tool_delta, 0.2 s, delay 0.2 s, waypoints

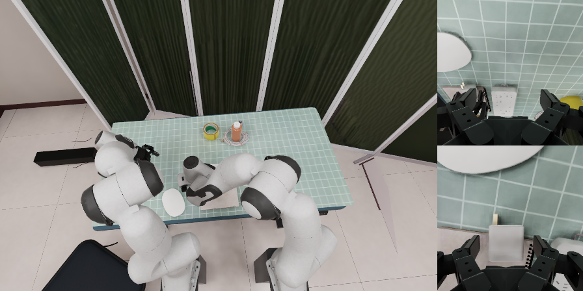R -141 1201 462, 0 100 0, -24 0 97, 72. L -356 1082 574, 57 82 5, -10 1 100, 85. Camera 1238, -2 85 53, 100 3 0

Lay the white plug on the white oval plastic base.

R500501503500500500460 L500501500500500500501
